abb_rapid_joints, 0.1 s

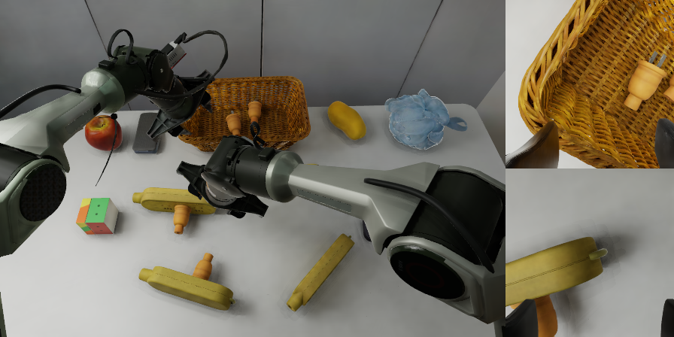R joints 52 126 -91 -16 42 88, 333 64 102, 31 16 -94, -38 -88 -28, 56. L joints -21 125 -102 -5 46 -60, 503 121 134, 36 -19 -91, 61 -69 38, 55. Camera 9 3 687, 55 0 -83, 0 -100 0
T_ROB_R: MoveAbsJ [51.8,126.1,-91.2,-16.3,42.3,88.1], vmax, fine, tool0;
T_ROB_R: g_MoveTo 55.7;
T_ROB_L: MoveAbsJ [-21.1,124.7,-101.8,-5.0,46.4,-60.4], vmax, fine, tool0;
T_ROB_L: g_MoveTo 54.7;

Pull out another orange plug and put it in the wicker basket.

T_ROB_R: MoveAbsJ [54.9,127.6,-93.3,-21.5,41.8,89.9], vmax, fine, tool0;
T_ROB_R: g_MoveTo 56.3;
T_ROB_L: MoveAbsJ [-17.3,119.3,-94.2,-10.8,49.9,-62.1], vmax, fine, tool0;
T_ROB_L: g_MoveTo 55.5;
